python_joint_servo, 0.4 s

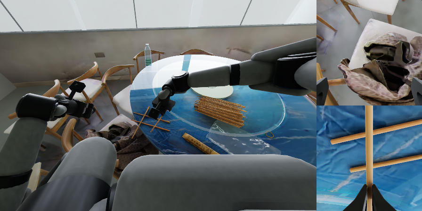R joints -75 23 -85 -97 -13 9 -68, 438 31 94, 0 0 -100, 52 85 0, 5. L joints 31 53 62 -146 35 77 -35, 419 420 164, 65 4 -76, -18 -96 -21, 89. Torso joints 589. Base. Camera 61 60 549, 70 0 -72, 0 -100 0
right.servo_j([-1.304, 0.410, -1.488, -1.692, -0.226, 0.149, -1.188])
right.gripper.move(0.005)
left.servo_j([0.539, 0.933, 1.080, -2.548, 0.609, 1.352, -0.614])
left.gripper.move(0.089)
torso.move(0.589)
base.move(0.000, 0.000, 0.000)

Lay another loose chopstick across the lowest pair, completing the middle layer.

right.servo_j([-1.206, 0.165, -1.467, -1.477, -0.351, -0.019, -1.207])
right.gripper.move(0.000)
